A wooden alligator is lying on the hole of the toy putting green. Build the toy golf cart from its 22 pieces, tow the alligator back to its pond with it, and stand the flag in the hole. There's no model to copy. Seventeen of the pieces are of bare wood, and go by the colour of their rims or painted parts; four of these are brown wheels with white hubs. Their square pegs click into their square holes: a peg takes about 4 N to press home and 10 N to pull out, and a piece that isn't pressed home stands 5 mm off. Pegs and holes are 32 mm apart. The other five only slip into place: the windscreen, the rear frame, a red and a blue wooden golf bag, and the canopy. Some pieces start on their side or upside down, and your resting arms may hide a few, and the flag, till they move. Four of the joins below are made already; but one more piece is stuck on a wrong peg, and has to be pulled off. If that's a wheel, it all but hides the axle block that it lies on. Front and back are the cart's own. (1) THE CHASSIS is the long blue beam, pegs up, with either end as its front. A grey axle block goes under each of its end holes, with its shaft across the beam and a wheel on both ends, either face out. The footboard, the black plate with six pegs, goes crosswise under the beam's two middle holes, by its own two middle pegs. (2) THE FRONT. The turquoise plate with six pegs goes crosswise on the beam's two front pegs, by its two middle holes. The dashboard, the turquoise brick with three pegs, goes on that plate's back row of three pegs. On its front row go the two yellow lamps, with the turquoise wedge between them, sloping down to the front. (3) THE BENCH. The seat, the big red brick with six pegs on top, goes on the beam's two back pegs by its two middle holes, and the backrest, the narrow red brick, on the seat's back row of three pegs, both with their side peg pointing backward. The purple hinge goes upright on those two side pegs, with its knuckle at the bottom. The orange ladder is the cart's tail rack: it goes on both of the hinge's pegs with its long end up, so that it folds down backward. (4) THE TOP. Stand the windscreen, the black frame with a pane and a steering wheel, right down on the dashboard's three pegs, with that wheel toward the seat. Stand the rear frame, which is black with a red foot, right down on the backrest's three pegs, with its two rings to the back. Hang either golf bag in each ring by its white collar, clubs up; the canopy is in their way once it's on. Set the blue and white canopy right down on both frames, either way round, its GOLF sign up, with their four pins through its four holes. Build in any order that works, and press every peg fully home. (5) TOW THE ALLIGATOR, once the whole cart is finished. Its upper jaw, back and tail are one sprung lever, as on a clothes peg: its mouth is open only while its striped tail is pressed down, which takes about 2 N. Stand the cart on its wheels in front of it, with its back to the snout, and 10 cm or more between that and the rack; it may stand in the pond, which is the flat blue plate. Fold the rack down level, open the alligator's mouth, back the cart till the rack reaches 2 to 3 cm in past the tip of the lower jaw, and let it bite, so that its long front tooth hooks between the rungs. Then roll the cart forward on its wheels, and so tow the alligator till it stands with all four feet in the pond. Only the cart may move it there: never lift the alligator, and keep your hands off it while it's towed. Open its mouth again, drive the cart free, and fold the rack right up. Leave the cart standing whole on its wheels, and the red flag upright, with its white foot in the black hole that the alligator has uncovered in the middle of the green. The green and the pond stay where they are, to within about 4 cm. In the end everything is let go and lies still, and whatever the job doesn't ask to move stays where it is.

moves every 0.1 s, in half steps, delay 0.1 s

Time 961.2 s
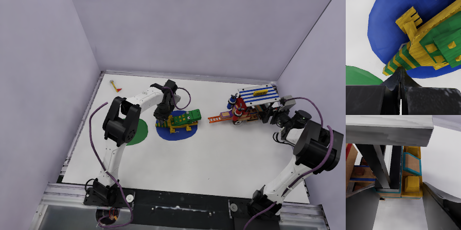C556 R628698398477527594597499524063 L489713385508599513586500448000

R540514502494512503490
R542514502494512503490
R540514502494514503490
R534514502496514504490
R528514501496514504490
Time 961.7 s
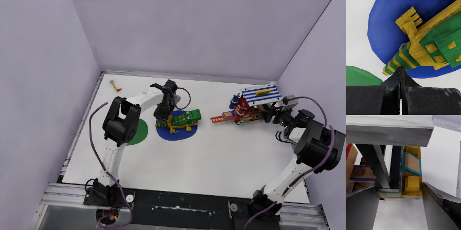C556 R631698399477527593597499524063 L489713385508599513586500448000

R528514501496514504490
R528514499496514504490
R526514501496514504490
R526514501496514504490
R526514499496514504490
R526514501496514504490
R526514501496514504490
R526514501496514504490
R526514501496514504490
R526514501496514504490
R526514501496514504490
R526514501496514504490 L500494500
R526514501496514504490 L500490500
R526514501496514504490 L500484500
R526514501496514504490 L502478502
R526514501496514504490 L504468504
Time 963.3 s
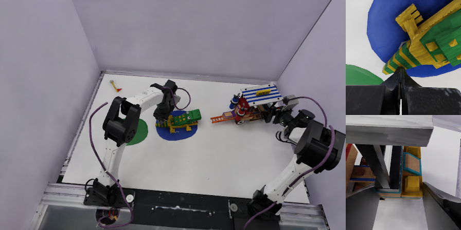C556 R631698399477527593597499524063 L489713384507599512586500448000

R526514499496514504490 L507460507
R526514501496514504490 L509454507
R526514501496514504490 L511450509506500497500
R526514501496514504490 L515446510506500497500
R526514501496514504490 L517442510509500495500
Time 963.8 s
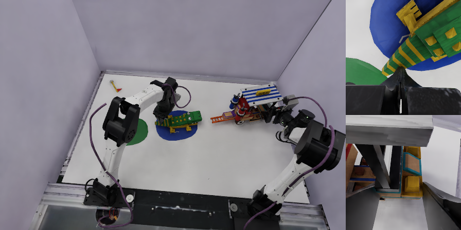C556 R631698399477527593597499524063 L489708384507599511586500448000

R526514501496514504490 L517436510509500495500
R526514501496514504490 L513434507509500495500
R526514501496514504490 L509428507506500497500
R526514501496514504490 L508426505506500497500
R526514501496514504490 L508440503506500497500
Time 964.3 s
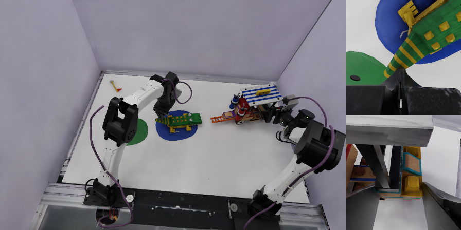C556 R631698399477527593597499524063 L490699386507599512586500448000

R526514501496514504490 L506460501504500496500
R526514501496514504490 L504474498
R526514501496514504490 L508474503506500497500
R526514501496514504490 L510474505509500495500
R526514501496514504490 L511474507509500495500
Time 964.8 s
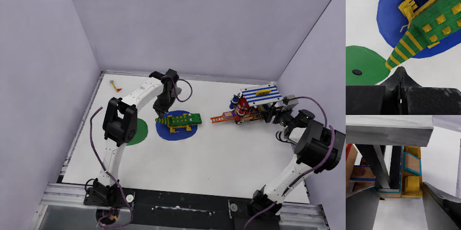C556 R631698399477527593597499524063 L489698385506599511586500448000

R526514501496514504490 L511474509509498495500
R526514501496514504490 L509476509509500495500
R526514501496514504490 L508478505507500495500
R526514501496514504490 L506484501504500496500
R526514501496514504490 L506488501
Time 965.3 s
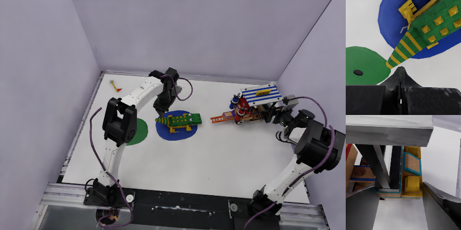C556 R631698399477527593597499524063 L490695385508599513586500448000

R526514501496514504490 L504494500
R526514501496514504490
R526514501496514504490
R526514501496514504490
R526514501496514504490
R526514501496514504490
R526514501496514504490
R526514501496514504490
R526514499496514504490
R526514501496514504490 L528494497515494495500
R526514501496514504490 L555488494529490491500
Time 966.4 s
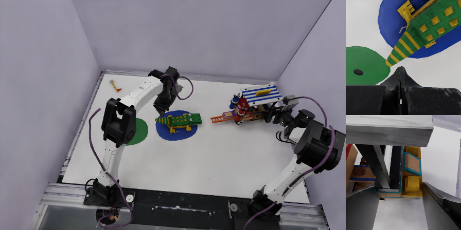C556 R631698399477527593597499524063 L491694386509598515586500449000

R526514501496514504490 L582490488541486488500
R526514501496514504490 L596490490550484485500
R526514501496514504490 L598500502554480484500
R526514501496514504490 L592512510554476482500
R526514501496514504490 L589516517556474482500
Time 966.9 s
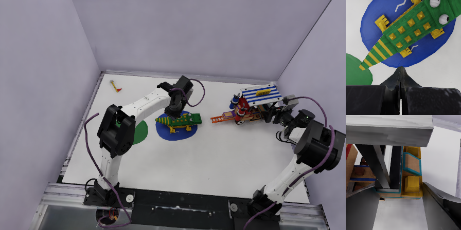C556 R631698399477527593597499524063 L508693379515591540588506454000

R526514499496514504490 L589516517556472480500
R526514501496514504490 L590512519558472480500
R526514501496514504490 L592508520561472478500
R526514501496514504490 L562502523546476483500
R526514501496514504490 L558512522546476485500
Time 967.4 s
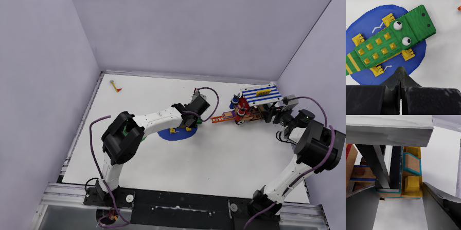C556 R631698399477527593597499524063 L526696377519573566593509464000

R526514499496514504490 L558530520546474487500
R526514501496514504490 L540540518535478494500
R526514501496514504490 L550556507537478494500
R526514501496514504490 L554556502539478494500
R526514501496514504490 L539544508535480494500
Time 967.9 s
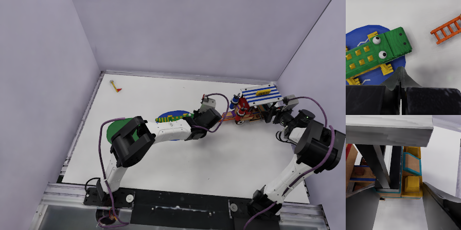C556 R631698399477527593597499524063 L537697377518554582596507475000

R526514501496514504490 L546550503537480494500
R526514501496514504490 L550546505541478490500
R526514501496514504490 L539538508537478492500
R526514501496514504490 L548542505537480492500
R526514501496514504490 L550530505539480490500
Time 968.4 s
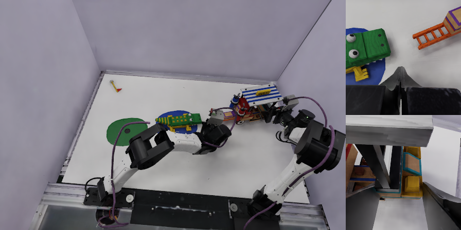C556 R631698399477527593597499524063 L548707375514537592598507482000

R526514501496514504490 L551520509539480488500
R526514501496514504490 L540528506535482494500
R526514501496514504490 L526530503528484497500
R526514501496514504490 L515528506524486499500
R526514501496514504490 L512526505520486500500
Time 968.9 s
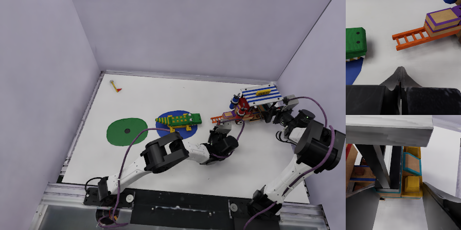C556 R631698399477527593597499524063 L558710375510518598599502490000

R526514501496514504490 L508526503516488502500
R526514501496514504490 L506528501512490503500
R526514501496514504490 L504532498512492505500
R526514501496514504490 L504536498510492505500
R526514501496514504490 L504540498509492507500
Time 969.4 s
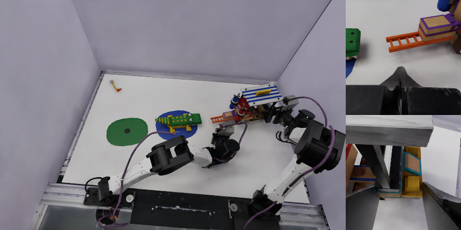C556 R631698399477527593597499524063 L561710375507510599600498494000

R526514499496514504490 L498538498507494509500
R526514501496514504490 L494534497503496508500
R526514501496514504490 L490530497501496508500
R526514501496514504490 L490530499501496508500
R526514501496514504490 L490530499501496508500
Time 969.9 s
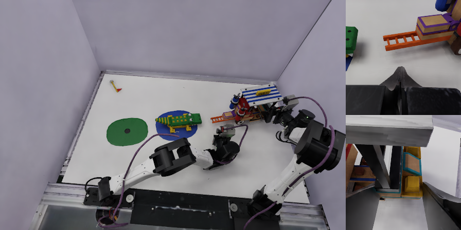C556 R631698399477527593597499524063 L562711375505507600600498495000

R526514501496514504490 L492530497501498510500
R526514501496514504490 L492530497499498510500
R526514501496514504490 L496524498499500508500
R526514501496514504490 L498510498
R526514501496514504490
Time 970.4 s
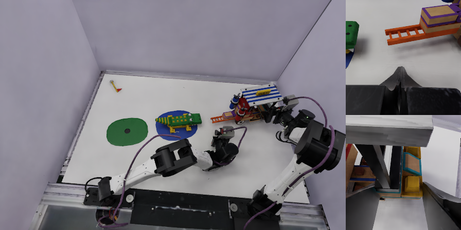C556 R631698399477527593597499524063 L561715375504507600600502496000

R526514501496514504490
R526514501496514504490
R526514501496514504490
R526514501496514504490
R524514501496514504490 L502500516
R526514501496514504490 L505502533
R526514501496514504490 L507502549
R526514501496514504490 L506510555
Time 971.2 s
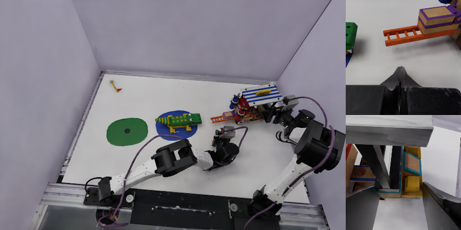C556 R631698399477527593597499524063 L563714376505506600600500495000

R526514501496514504490 L497518566
R526514501496514504490 L495520570497500506500
R526514501496514504490 L495516550497502506500
R524514501496514504490 L497510528497504508500
R526514501496514504490 L484490516497516510500
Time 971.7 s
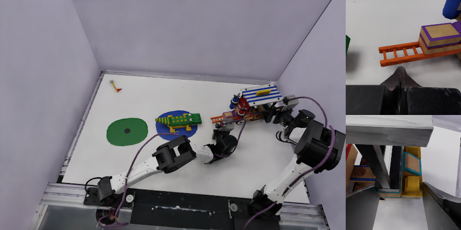C556 R631698399477527593597499524063 L563714385502505600600498498000

R526514501496514504490 L472472515497528510500
R526514501496514504490 L468440519497536508500
R526514501496514504490 L473394527500540500500
R524514501496514504490 L499366528503542492500
R524514501496514504490 L520350518503546488500
